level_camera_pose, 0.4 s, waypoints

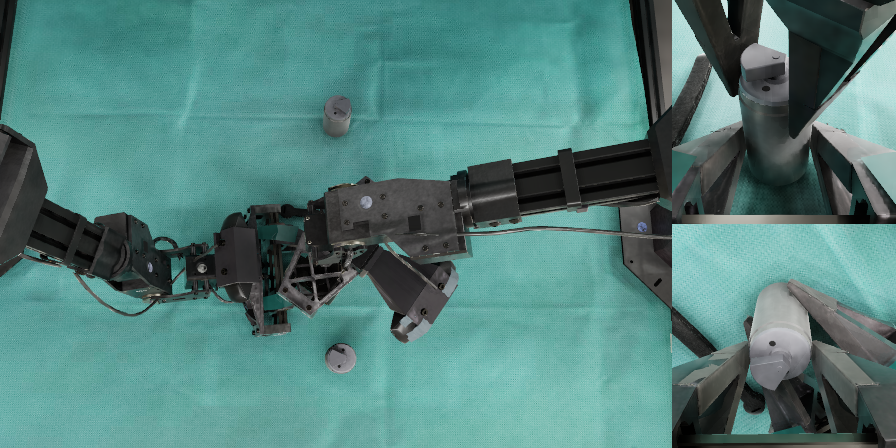R 31 736 122, -1 100 0, -59 -1 -81, 34. L 31 771 120, 97 23 10, 10 -1 -99, 33. Camera 794, 5 98 22, 100 -5 0
R508684280499600500441499419034 L508693280597523510510499401033

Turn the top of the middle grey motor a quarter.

R508684280499600500441499419045 L508693280597523510510499401045
